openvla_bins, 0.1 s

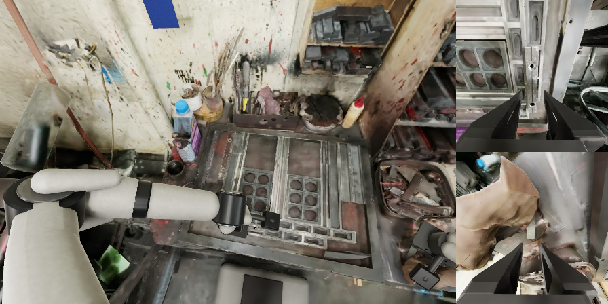R 532 253 622, 25 34 91, -76 -51 40, 31. L 32 210 666, 10 50 86, -18 86 -48, 39. Camera 735, -10 -50 -86

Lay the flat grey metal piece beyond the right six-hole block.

128 129 130 128 128 128 91 128 129 130 128 128 128 113
